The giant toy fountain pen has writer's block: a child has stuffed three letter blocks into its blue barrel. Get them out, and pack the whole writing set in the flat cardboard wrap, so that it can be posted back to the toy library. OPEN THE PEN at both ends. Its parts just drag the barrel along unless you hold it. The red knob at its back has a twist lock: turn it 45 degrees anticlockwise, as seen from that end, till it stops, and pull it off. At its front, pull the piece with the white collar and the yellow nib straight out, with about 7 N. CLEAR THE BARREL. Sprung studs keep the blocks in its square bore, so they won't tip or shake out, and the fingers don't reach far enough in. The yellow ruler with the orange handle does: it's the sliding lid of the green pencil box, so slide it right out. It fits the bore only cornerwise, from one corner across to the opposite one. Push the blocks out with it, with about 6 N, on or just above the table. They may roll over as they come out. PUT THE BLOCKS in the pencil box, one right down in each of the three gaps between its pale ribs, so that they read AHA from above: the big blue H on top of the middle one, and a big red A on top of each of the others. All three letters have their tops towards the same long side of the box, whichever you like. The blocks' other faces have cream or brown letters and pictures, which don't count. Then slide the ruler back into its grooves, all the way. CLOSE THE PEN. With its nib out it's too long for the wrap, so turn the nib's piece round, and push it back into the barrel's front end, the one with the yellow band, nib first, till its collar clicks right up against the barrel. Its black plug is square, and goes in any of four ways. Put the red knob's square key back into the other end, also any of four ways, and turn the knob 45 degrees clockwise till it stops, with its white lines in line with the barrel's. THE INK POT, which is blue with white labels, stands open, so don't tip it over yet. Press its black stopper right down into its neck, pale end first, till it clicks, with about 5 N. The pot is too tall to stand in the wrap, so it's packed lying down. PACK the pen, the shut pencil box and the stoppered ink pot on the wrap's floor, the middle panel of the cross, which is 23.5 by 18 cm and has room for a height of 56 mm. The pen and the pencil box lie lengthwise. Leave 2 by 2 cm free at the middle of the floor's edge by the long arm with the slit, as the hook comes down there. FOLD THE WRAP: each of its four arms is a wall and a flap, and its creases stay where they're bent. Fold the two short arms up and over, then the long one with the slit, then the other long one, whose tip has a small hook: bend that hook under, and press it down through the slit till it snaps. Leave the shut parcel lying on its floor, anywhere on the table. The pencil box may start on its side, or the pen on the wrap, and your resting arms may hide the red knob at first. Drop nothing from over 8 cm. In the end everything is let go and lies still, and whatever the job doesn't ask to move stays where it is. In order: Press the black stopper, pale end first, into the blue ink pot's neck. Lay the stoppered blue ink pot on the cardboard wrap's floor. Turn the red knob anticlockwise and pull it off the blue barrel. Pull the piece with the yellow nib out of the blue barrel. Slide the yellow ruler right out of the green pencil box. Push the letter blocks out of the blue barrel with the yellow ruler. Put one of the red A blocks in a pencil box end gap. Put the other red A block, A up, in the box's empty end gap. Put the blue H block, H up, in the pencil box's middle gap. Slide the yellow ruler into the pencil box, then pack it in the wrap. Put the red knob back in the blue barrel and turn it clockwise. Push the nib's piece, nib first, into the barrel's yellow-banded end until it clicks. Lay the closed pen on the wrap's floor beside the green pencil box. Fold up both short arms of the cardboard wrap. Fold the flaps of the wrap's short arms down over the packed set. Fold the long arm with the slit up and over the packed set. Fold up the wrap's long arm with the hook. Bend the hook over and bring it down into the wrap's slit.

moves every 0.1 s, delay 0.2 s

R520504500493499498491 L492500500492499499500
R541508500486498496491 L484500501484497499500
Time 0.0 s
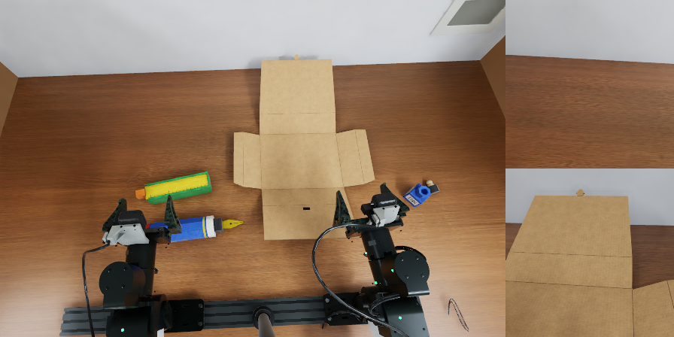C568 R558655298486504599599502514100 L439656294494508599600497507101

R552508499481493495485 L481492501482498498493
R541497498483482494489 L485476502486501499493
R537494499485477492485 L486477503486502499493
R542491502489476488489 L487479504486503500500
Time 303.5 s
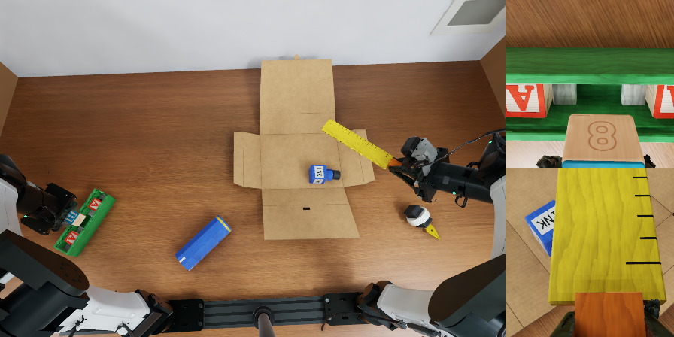C568 R578655311439561551563499577020 L385679287501600499544501590030

L500503500
L499506500
L499508500
L498509501
L498509500
L498509500
L499507500
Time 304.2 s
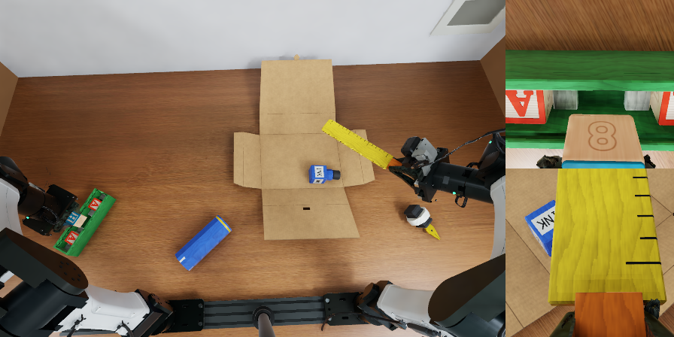C568 R578655311439561551563499577020 L384682287501600499543501590030

L499504501
L499502501
L499501502
L499501501
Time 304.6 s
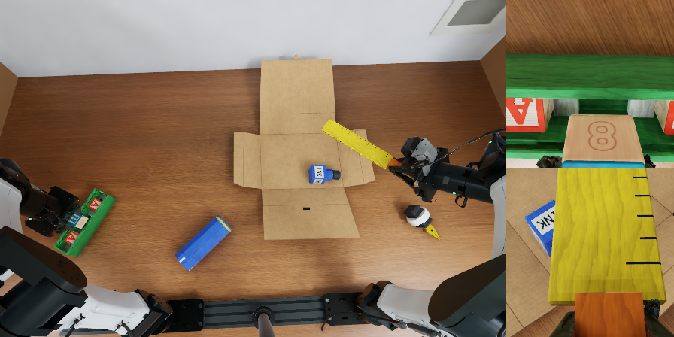C568 R578655311439561551563499577020 L384683287501600498543501590030

hold
L499501501
L499501501
L499501502
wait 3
L499501501
L499502502
L500502502
L500502502
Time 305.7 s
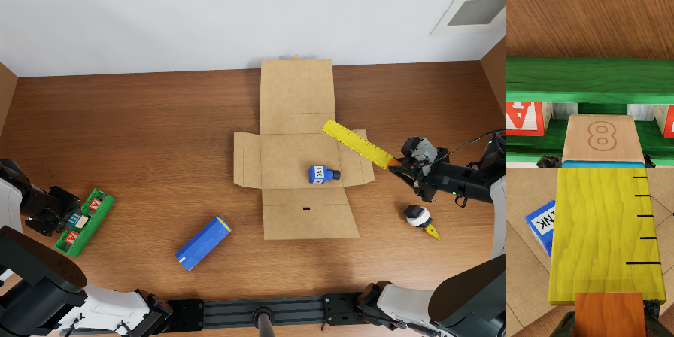C568 R578655311439561551563499577020 L384684287501600499543501590030

L500502502
L500503502
L501505502
L502506501
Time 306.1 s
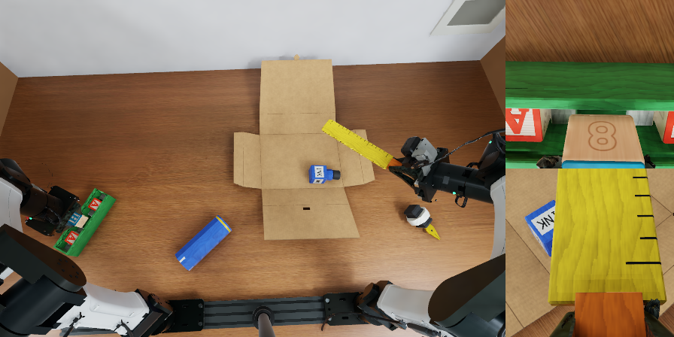C568 R578655311439561551563499577020 L383685288501600499543501590030

L502507501
L502508501
L502505501
L502503501
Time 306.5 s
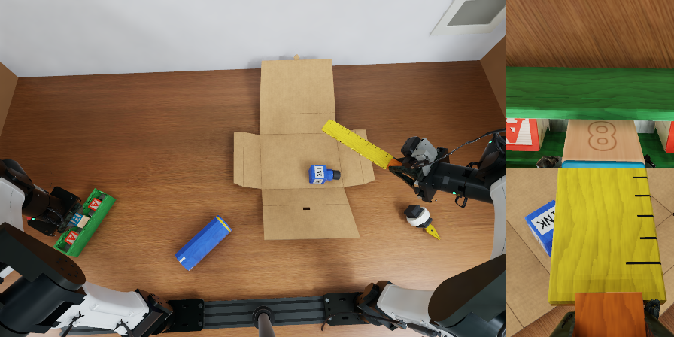C568 R578655311439561551563499577020 L383687288501600499543501590030

hold
hold
L501505500
L501509499
L501510498
